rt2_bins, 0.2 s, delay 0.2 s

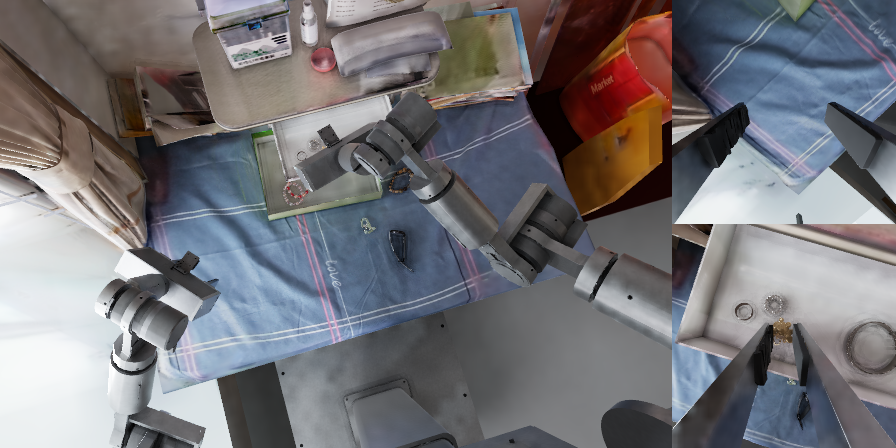R 556 -17 244, 41 11 -90, 26 -96 0, 18. L 403 303 172, 17 -20 -97, -74 -67 0, 70. Camera 225 65 1198, 19 -6 -98, -27 -96 0

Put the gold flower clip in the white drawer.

0 128 128 124 128 128 128 255 128 128 128 128 128 128 70
